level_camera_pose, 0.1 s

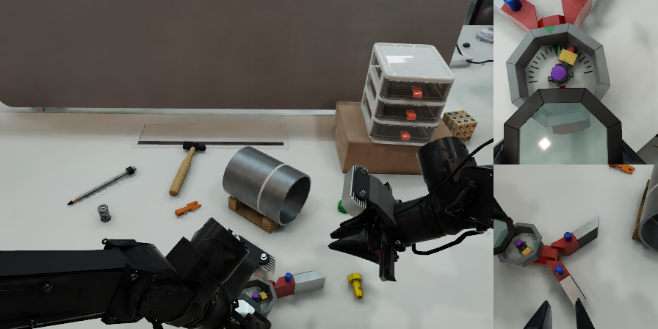R 139 476 398, -77 60 22, 27 0 96, 18. L -19 545 312, 32 87 38, 76 0 -65, 72. Camera 606, 0 63 77, 100 0 0
R535619350423560522527500596018 L495636328532587538576500435072

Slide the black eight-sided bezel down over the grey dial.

L495636329531587538577500436031
